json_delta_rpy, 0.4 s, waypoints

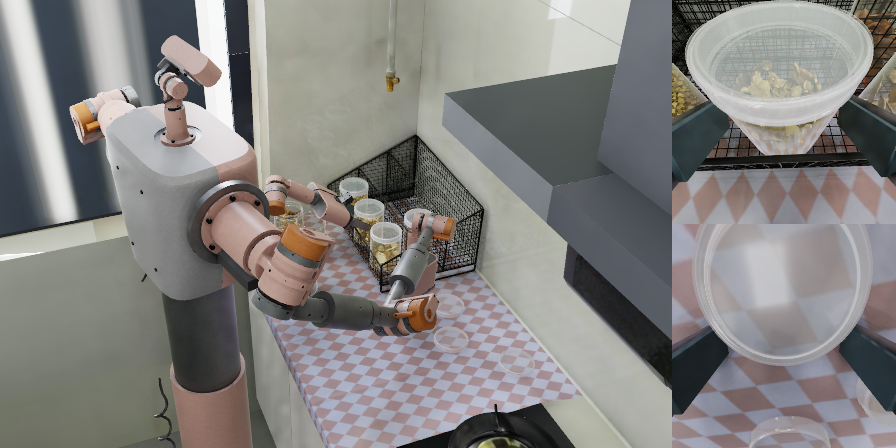R 518 -136 14, 0 0 -100, 99 16 0, 76. L 594 185 109, 79 -23 -57, -29 -96 0, 76. Camera -549 -1267 1354, 49 67 -56, 81 -59 0

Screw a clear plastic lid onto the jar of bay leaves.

{"right": {"position": {"x": -0.4, "y": 0.2, "z": 17.1}, "rotation": {"roll": 0.3, "pitch": 0.0, "yaw": 0.8}, "grip": 0.90}, "left": {"grip": 1.00}}
